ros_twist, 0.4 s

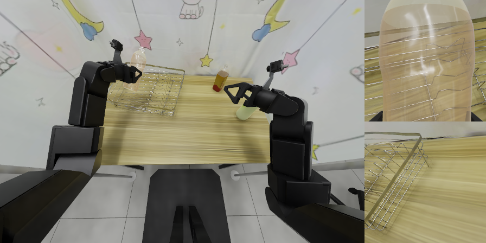R 517 -180 227, 78 51 -35, 35 -83 -43, 99. L 670 250 200, 78 -34 -52, -41 -91 -2, 58. Base. Camera 217 26 508, 50 0 -87, -1 -100 0

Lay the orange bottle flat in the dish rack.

right_twist: {linear: {x: -0.042, y: -0.086, z: -0.029}, angular: {x: -0.24, y: -0.05, z: -0.23}}
right_gripper: {position: 0.100}
left_twist: {linear: {x: 0.043, y: 0.101, z: -0.014}, angular: {x: 0.00, y: 0.12, z: 0.21}}
left_gripper: {position: 0.053}
cmd_vel: {linear: {x: 0.000, y: 0.000}, angular: {z: 0.000}}
